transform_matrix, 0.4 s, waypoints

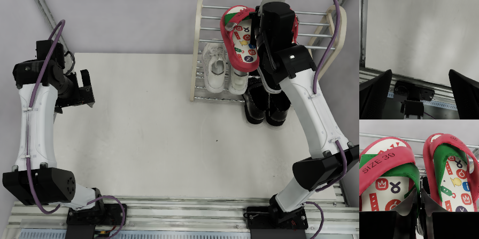R 463 -206 443, 97 -10 -23, -6 -99 16, 4. L 278 357 281, 41 12 -90, 27 -96 0, 86. Camera -170 26 975, 50 1 -86, 2 -100 0
right matrix: 0.243 -0.062 0.968 0.463 0.140 -0.985 -0.098 -0.206 0.960 0.159 -0.231 0.443; gripper: 0.004
left matrix: 0.873 0.267 0.409 0.278 0.240 -0.964 0.118 0.357 0.426 -0.005 -0.905 0.281; gripper: 0.086

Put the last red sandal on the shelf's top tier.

right matrix: 0.253 -0.041 0.967 0.498 0.151 -0.985 -0.081 -0.213 0.956 0.166 -0.243 0.446; gripper: 0.000
left matrix: 0.873 0.267 0.408 0.278 0.240 -0.964 0.118 0.357 0.425 -0.005 -0.905 0.281; gripper: 0.087
